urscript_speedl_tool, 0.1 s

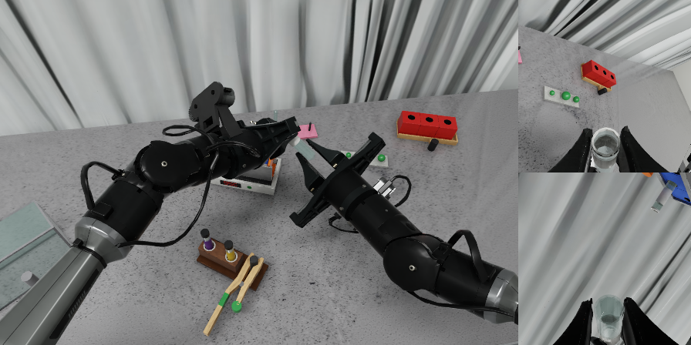R 77 445 374, -50 13 86, -68 56 -48, 17. L 36 413 390, 67 32 67, 60 -76 -23, 17. Camera 657, 0 80 60, 100 0 0

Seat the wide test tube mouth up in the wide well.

speedl(in_tool([-0.007, -0.008, 0.004, 0.02, -0.03, -0.01]), a=5) # right
rq_move(255) # right
speedl(in_tool([0.006, -0.007, 0.001, 0.00, 0.00, 0.00]), a=5) # left
rq_move(255) # left
